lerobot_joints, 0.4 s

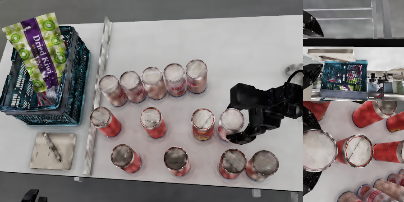R joints 93 -125 -39 -75 -46 -18 33, 388 -298 75, 2 53 -85, 100 -5 0, 64. L joints 43 35 -29 -94 126 -24 -44, 183 289 32, 95 -4 -31, 31 -2 95, 54. Camera 145 -206 866, 38 16 -91, 3 -99 -16
{"right_j1.pos": 93.2, "right_j2.pos": -124.9, "right_j3.pos": -39.1, "right_j4.pos": -74.9, "right_j5.pos": -45.9, "right_j6.pos": -18.0, "right_j7.pos": 33.1, "right_grip.pos": 65, "left_j1.pos": 42.8, "left_j2.pos": 35.1, "left_j3.pos": -28.7, "left_j4.pos": -93.8, "left_j5.pos": 125.6, "left_j6.pos": -24.0, "left_j7.pos": -44.3, "left_grip.pos": 54}

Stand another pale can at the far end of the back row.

{"right_j1.pos": 93.9, "right_j2.pos": -125.4, "right_j3.pos": -39.4, "right_j4.pos": -74.3, "right_j5.pos": -46.2, "right_j6.pos": -18.3, "right_j7.pos": 32.8, "right_grip.pos": 48, "left_j1.pos": 42.8, "left_j2.pos": 35.1, "left_j3.pos": -28.7, "left_j4.pos": -93.8, "left_j5.pos": 125.6, "left_j6.pos": -24.0, "left_j7.pos": -44.3, "left_grip.pos": 55}
